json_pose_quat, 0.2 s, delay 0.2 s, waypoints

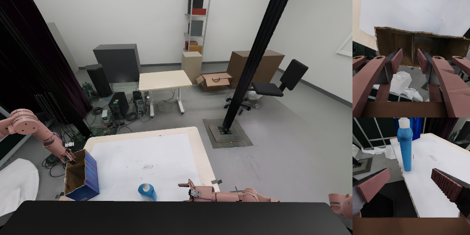R 242 -6 132, 19 84 -51, 97 -23 -1, 81. L 390 576 201, 0 0 -100, -82 -57 0, 32. Base. Camera 57 0 834, 74 0 -68, 0 -100 1
{"right": {"position": [0.242, -0.006, 0.132], "rotation": [0.311, -0.681, -0.538, -0.387], "gripper": 0.081}, "left": {"position": [0.390, 0.576, 0.201], "rotation": [0.001, 0.887, -0.462, 0.001], "gripper": 0.032}, "base": [0.000, 0.000, 0.000]}

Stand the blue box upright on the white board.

{"right": {"position": [0.242, 0.032, 0.116], "rotation": [0.313, -0.683, -0.537, -0.384]}, "left": {"position": [0.383, 0.573, 0.169], "rotation": [0.002, 0.884, -0.467, -0.001], "gripper": 0.031}, "base": [0.000, 0.000, -0.001]}
